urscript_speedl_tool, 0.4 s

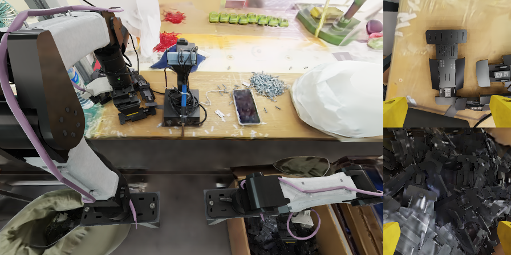R 451 893 37, 44 80 -42, -20 -37 -91, 89. L -184 448 367, 0 100 1, -38 -1 93, 74. Camera 1272, 3 85 52, 100 -3 0

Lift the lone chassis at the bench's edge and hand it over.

speedl(in_tool([0.001, -0.001, 0.000, 0.00, 0.01, 0.00]), a=5) # right
rq_move(11) # right
speedl(in_tool([0.000, 0.000, 0.000, 0.00, 0.00, 0.00]), a=5) # left
rq_move(55) # left
